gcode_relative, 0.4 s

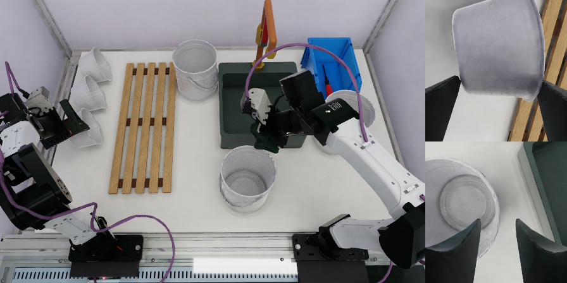R 238 -109 207, 24 66 -72, 94 -34 0, 36. L 331 430 101, 66 -15 -73, 22 -90 38, 76. Camera -171 1 943, 48 1 -88, 0 -100 -1

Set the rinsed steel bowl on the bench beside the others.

T1 G91 G1 X-0.3 Y-0.2 Z-0.5 A-0.2 B0.0 C-0.1 S36.6
T2 G91 G1 X0.0 Y-0.2 Z-1.1 A0.0 B0.0 C0.0 S35.6
